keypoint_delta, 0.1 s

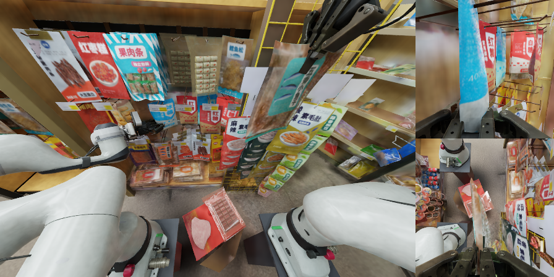R 208 55 287, -17 99 -2, -10 0 100, 4. L -247 451 599, 84 8 54, 54 0 -84, 16. Camera 1217, 2 70 72, 100 -3 0

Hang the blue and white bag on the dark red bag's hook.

R500500500500500504501500495 L501503503491500513509500485
